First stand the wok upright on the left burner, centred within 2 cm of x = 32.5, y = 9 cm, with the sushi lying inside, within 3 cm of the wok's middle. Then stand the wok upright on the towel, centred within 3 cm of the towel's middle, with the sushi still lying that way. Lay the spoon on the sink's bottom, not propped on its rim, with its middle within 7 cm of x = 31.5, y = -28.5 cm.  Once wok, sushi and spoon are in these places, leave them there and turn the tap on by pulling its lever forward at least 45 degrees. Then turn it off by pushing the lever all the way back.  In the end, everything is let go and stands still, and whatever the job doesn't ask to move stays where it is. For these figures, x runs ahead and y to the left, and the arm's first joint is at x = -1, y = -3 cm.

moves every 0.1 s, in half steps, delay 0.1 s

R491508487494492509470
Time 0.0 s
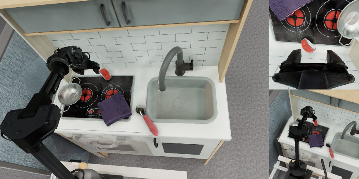C560 R435646353503597523400503502056

R479514476487482517470
R477516469484478521483
R477520467484478521500
R475522471482480520500
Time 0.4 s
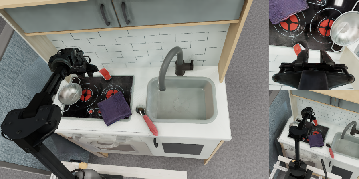C560 R431648349489598514401490488027

R472524472482480520500
R483518485491488512500
R484520492491488512500
R479520495488486515500
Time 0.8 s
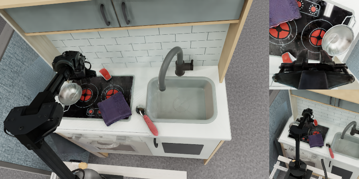C560 R427652345479598504404480480027

R478520496488486513500
R486512498494492509500
R488506505498494508500
R486508507498492510500
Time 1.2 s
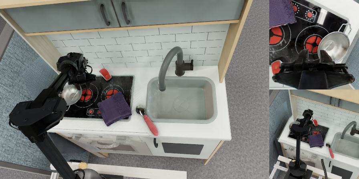C560 R424656343473596493407472475027

R484510506495490511500
R484510506493490511500
R486510507496492509500
R488508505498492508500
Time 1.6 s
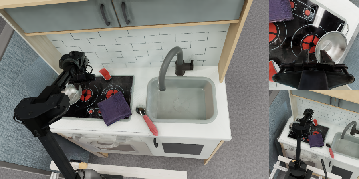C560 R422658344468594488410466472027

R491504502499496506500
R493500502
R493498502
R493498502
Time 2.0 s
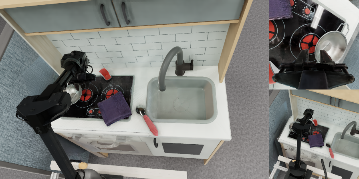C560 R422659344467593486411465471027

R495498503
R496500499
hold
hold
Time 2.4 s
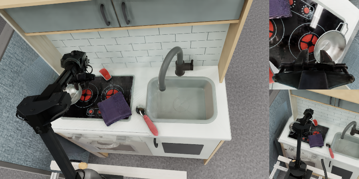C560 R421659345466593486412464471027

R490522498
R485546496
R490538498
R489532495
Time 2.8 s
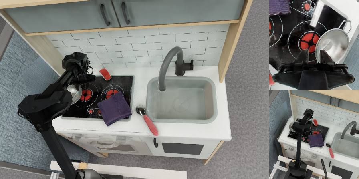C560 R420663345465593486412463471027

R488532497
R491524496
R495512497500498500473
R498504500502500500473
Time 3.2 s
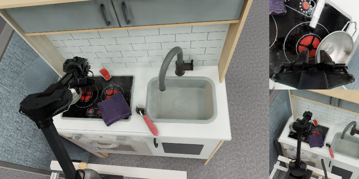C560 R419667345465593486412463470013

R498502501502500499488
R500504500502500499494
R500504500502500499494
R500502502502500499494
R500494500
R500484500
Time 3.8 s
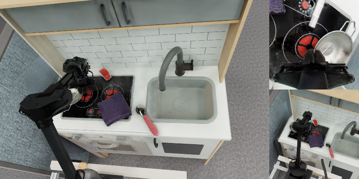C560 R418667345465593487412462470006

R500468500
R500454500
R500460502
R500476500
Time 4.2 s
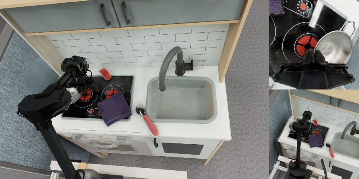C560 R418663344465593487412462471006

R500488498
R500488498
R500488500
R500488500
R500490498
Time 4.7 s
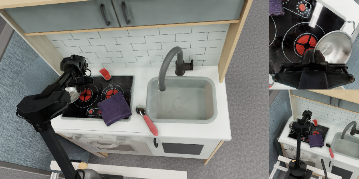C560 R418663344465593486412462471006

R502494500
hold
hold
hold
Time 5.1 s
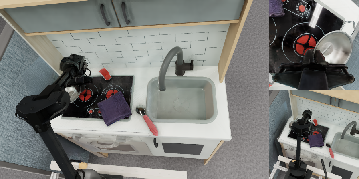C560 R418662344465593486412463470006

R518500501
R534500503
R542506507
R542512507
R536512505
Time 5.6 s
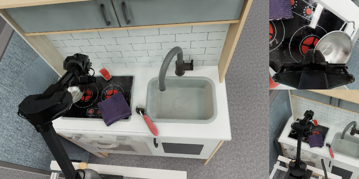C560 R424662344465593487412463470006

R528512503
R518516503
R512522501
R508524502
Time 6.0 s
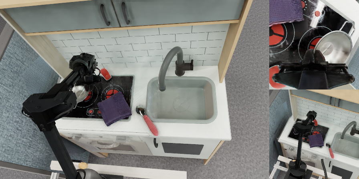C560 R427663344465593486412463470006

R506524501
R508524502
R508522502
R506516501
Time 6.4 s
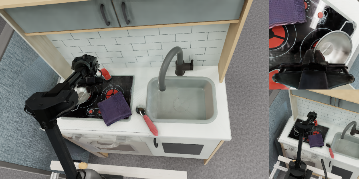C560 R428666344465593485413462470006

R505510503
R503510503
R503510503
R503510503
R503508505
R501506502
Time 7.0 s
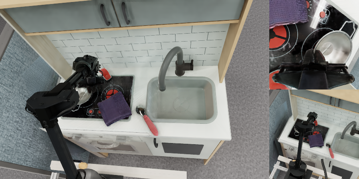C560 R428667344465593485412462470006

R502506500
R502504500
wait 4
R501502502500502500514
R501502502500502500514
R500502498498500500510
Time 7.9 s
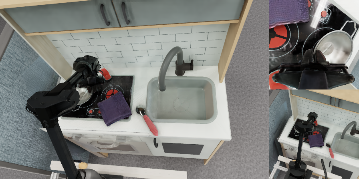C560 R429668344465593486412463470018

R497496497
R496496499
R496496499
R506472501
R515446504
R525430508512492493531
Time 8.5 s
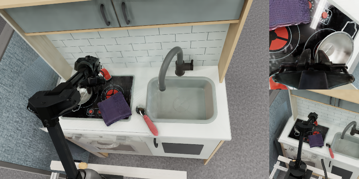C560 R429665344465592484413461470018

R534422511526488486531
R533438515528486487518
R532456521526486488500
R530490535524488488500
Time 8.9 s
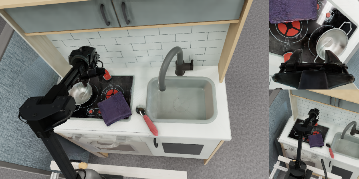C560 R434654347472596495413473458049

R528508544524490488500
R521512540521492489500
R515514522510494492500
R512514518508494494500
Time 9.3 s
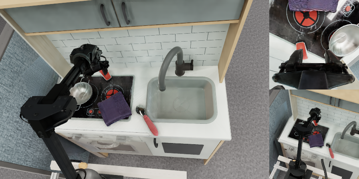C560 R439654353479598508415486449049

R511514521510494494500
R510516519508496494500
R510512517508496494500
R509510515507496496500
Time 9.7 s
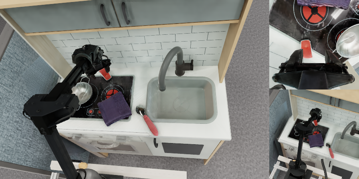C560 R440657357482598513416492446049

R507510514505496495500
R509510515505496495500
R507510514507496496500
R506508510505498497500
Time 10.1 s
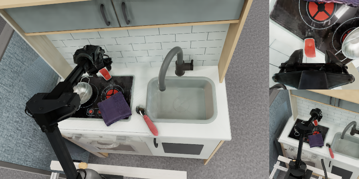C560 R441658360484597517418497443049

R505504503
R503502503
R503498503
R503500503
R503502503
R503500503
